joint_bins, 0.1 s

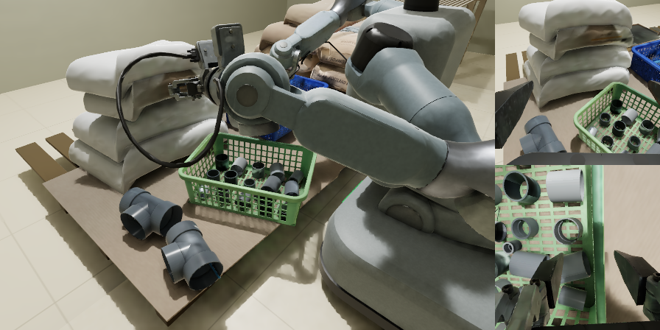R joints -147 -65 96 100 154 -32 48, 423 23 187, 5 20 -98, 41 -90 -16, 51. L joints 135 -56 -123 -121 -70 28 53, 296 448 525, 88 -36 -29, -38 -93 0, 101. Camera -207 848 756, 54 -61 -58, -75 -66 0

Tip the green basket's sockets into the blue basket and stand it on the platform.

122 127 127 122 121 126 122 110 128 128 128 128 128 128 128 255
